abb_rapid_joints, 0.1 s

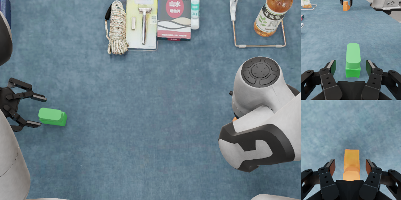R joints -17 -5 24 -173 -22 163 102, 276 -220 41, -5 -16 -99, -89 46 -3, 60. L joints 4 31 35 -137 -51 96 133, 296 331 49, -8 -87 -49, -100 10 0, 60. Camera 24 27 1001, 31 1 -95, 2 -100 0
T_ROB_R: MoveAbsJ [-16.6,-5.2,24.5,-173.2,-22.4,163.1,102.1], vmax, fine, tool0;
T_ROB_R: g_MoveTo 60.0;
T_ROB_L: MoveAbsJ [3.9,31.0,35.3,-137.1,-51.1,95.8,133.4], vmax, fine, tool0;
T_ROB_L: g_MoveTo 60.0;

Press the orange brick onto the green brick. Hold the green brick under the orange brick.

T_ROB_R: MoveAbsJ [-19.1,0.3,24.2,-171.6,-28.8,165.9,106.4], vmax, fine, tool0;
T_ROB_L: MoveAbsJ [4.5,34.4,33.7,-136.3,-52.4,97.2,135.4], vmax, fine, tool0;
